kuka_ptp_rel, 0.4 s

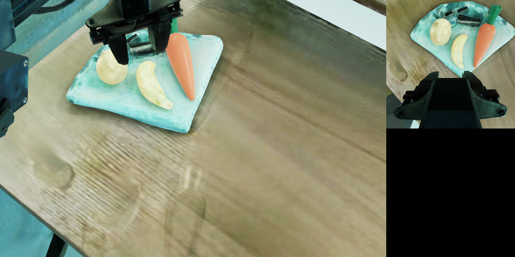R joints 20 24 -7 1 73 -46, 361 134 115, 1 1 -100, 91 -42 0, 35. Camera 54 -207 595, 44 38 -81, 65 -76 0

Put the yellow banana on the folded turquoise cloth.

PTP_REL {A1 0.05, A2 -0.02, A3 0.10, A4 0.00, A5 -0.08, A6 0.05}
GRIP(35.7)
